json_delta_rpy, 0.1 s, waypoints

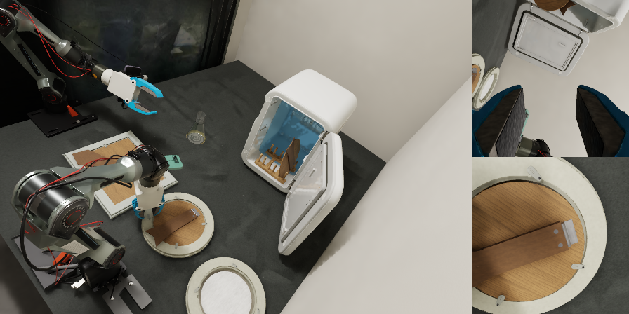R 161 -235 35, 7 10 -99, 99 -12 6, 26. L 277 60 228, 54 -84 -1, 36 22 91, 49. Camera -44 -707 863, 52 50 -69, 83 -50 27

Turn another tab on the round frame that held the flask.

{"right": {"position": {"x": 11.0, "y": -0.1, "z": -2.0}, "rotation": {"roll": -0.7, "pitch": -0.9, "yaw": -0.2}}, "left": {"position": {"x": -0.2, "y": 0.4, "z": -0.8}, "rotation": {"roll": 0.1, "pitch": 0.3, "yaw": 0.1}, "grip": 0.32}}
